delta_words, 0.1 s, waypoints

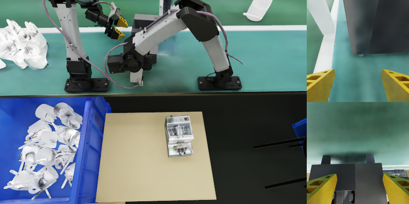R -65 642 559, 4 69 72, -100 -2 7, 70. L -153 630 757, 89 43 -13, -15 0 -99, 69. Camera 691, 0 89 46, 100 0 0

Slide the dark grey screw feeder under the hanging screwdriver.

R left 1 open 1 L left 1 near 1 tipaway 0 open 1
